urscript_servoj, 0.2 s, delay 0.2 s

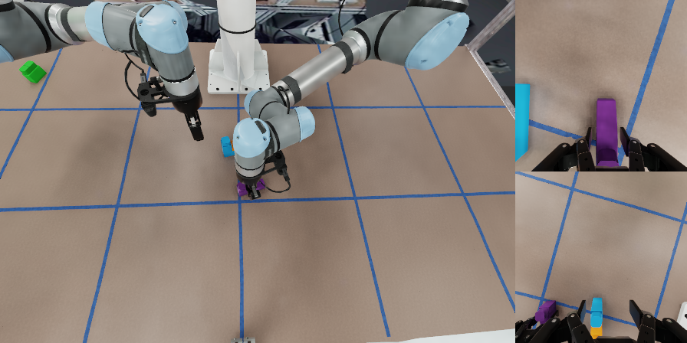R joints 33 -53 107 -105 112 140, 410 -130 153, -1 -1 -100, -97 -26 1, 76. L joints -36 -149 -58 -103 -114 -172, 557 22 21, 0 -1 -100, 96 28 0, 51. Camera 805 4 703, -41 7 -91, 6 100 5
servoj([0.5739, -0.9260, 1.8724, -1.8298, 1.9513, 2.4466]) # right
rq_move(34) # right
servoj([-0.6203, -2.6065, -1.0152, -1.8048, -1.9926, -3.0036]) # left
rq_move(106) # left

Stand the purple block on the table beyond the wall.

servoj([-0.6689, -2.5395, -1.2277, -1.6406, -2.0247, -2.9615]) # left
rq_move(34) # left
